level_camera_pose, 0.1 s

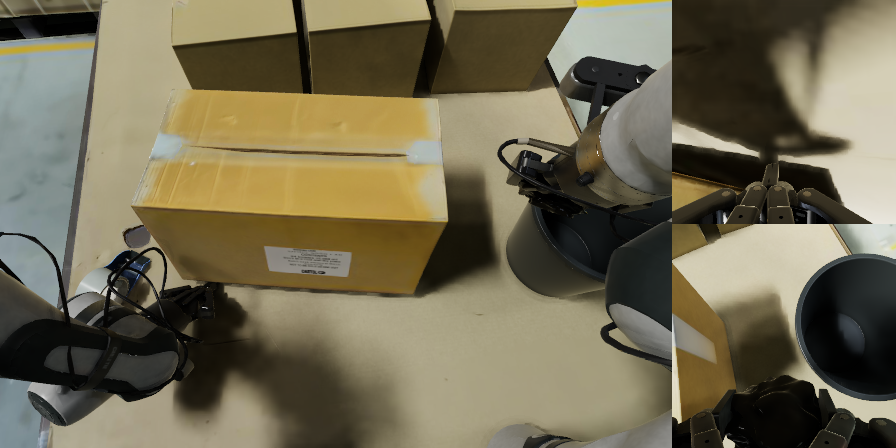R 283 481 256, 14 95 29, 94 -4 -33, 71. L -260 841 234, 38 64 67, -92 23 30, 0. Camera 864, 0 91 41, 100 0 0
R571620314514595529594496467071 L435710308538564567408523530000

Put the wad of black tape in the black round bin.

R581623317513594530594497467032 L435712310538565566407523530000
